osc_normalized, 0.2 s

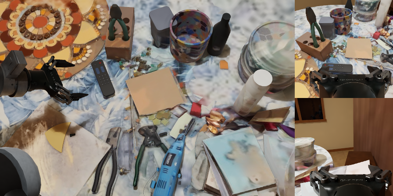R 540 -212 157, 95 16 -26, 16 -99 -2, 102. L 271 455 144, 72 -21 -66, -30 -95 -2, 102. Camera 113 17 993, 28 29 -92, 72 -69 0

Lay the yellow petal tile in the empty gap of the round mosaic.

[0.000, 0.000, 0.000, 0.000, 0.000, 0.000, -1.00, -0.111, -0.031, -0.038, 0.017, 0.086, 0.093, -0.99]
